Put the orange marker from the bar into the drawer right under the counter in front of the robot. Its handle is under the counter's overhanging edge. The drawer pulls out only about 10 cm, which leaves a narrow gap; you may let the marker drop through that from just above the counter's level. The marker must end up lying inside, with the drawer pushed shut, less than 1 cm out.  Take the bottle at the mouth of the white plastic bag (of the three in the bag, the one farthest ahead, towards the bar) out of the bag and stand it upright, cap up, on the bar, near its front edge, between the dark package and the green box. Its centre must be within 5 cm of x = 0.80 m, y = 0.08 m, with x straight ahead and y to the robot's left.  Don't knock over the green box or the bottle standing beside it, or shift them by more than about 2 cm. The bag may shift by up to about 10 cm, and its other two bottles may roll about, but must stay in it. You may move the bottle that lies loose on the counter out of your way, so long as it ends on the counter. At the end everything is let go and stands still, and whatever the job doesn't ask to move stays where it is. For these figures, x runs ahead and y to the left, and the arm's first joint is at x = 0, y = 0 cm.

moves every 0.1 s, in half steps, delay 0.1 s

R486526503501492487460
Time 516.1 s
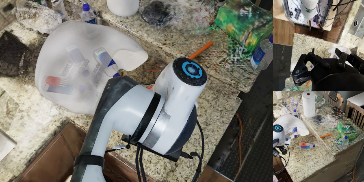C558 R505691331476597506408475531088e476628216

R474550506502486475460
R461572510503478462460
R458582507505476457460
R459584505506476455464
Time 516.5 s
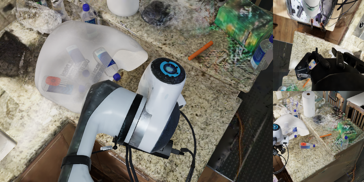C558 R500698333485599504404484524059e475629215

R462582504508478454474
R464582504508478454484
R465580505508478454495
R467580506508478454500
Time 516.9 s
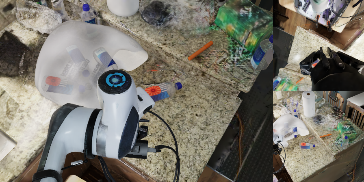C558 R493711334506600505401505510027e474631213

R466578508508478454500
R466578510507478456500
R465578512507476456500
R462580514507476457500
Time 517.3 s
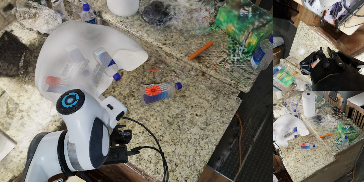C558 R487723335527596510404528498028e473632212

R459580516507476457500
R456582517504476458500
R455584516504476458500
R454584518503478460500
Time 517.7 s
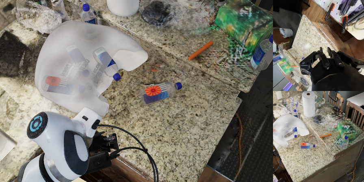C558 R481734336547587518414549487028e469630217

R453584520502478460500
R448582522501478461500
R443582524500478463500
R438582524502478464500
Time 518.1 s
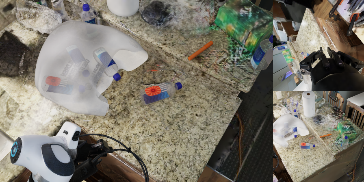C558 R476747337563573527430568478028e458628228

R438582524502478464500
R442582526502478464500
R447580528504478463500
R464580535507478462500
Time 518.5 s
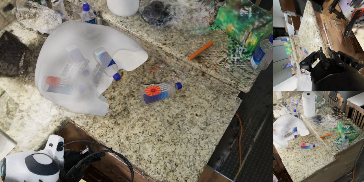C558 R468760338571561534447579470028e443633238

R481580540510478461500
R499576545510480465500
R508570544510484471500
R511560541509488478500
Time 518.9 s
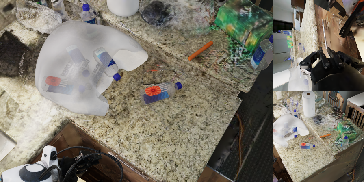C558 R466772340577549541463586465028e429647240

R505542535508492486500
R503534529506494490500
R503532525505496493500
R502532520506496496500
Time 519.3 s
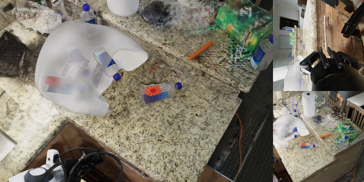C558 R468778343579542546473590465028e422658240

R503532519505498498500
R502530516505498498500
R502528516
R500528515505498498500
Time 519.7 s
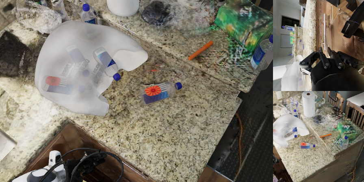C558 R470781344579539547475591465028e420662241

R500528515
R498524514
R497520512
R495516511
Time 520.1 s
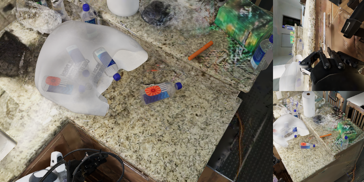C558 R471783345579538548477591466028e418665241

R494514508
R492512508
R492512508
R495510507
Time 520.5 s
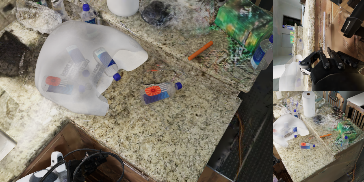C558 R470784346579538549477591466028e418666241

R498508506
R498504504
hold
hold
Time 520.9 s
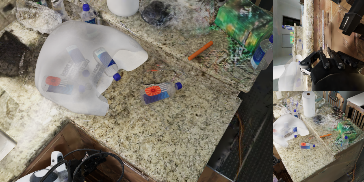C558 R470785347579538549476591467028e417668241

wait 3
R511504505
R520508508
R527512513
R526508511
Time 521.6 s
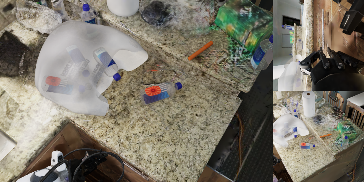C558 R470786347579538549476591467028e417669242

R526508511
R523506507
R521506507
R521506507
